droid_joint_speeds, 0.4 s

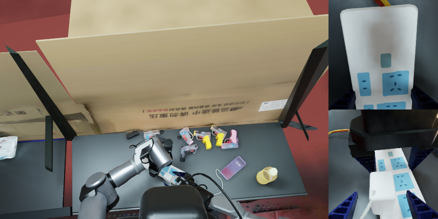R joints -5 -52 58 -116 40 13 -24, 274 -36 67, 59 69 -42, 76 -64 0, 64. L joints -54 15 -53 -76 43 90 -28, 342 11 17, 3 5 -100, 84 -54 0, 68. Camera 55 -11 1365, 41 -2 -91, -6 -100 -1

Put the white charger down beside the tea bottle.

[-0.07, 0.04, 0.05, 0.04, -0.04, 0.06, -0.01, 0.93, 0.00, 0.00, 0.00, 0.00, 0.00, 0.00, 0.00, 0.74]
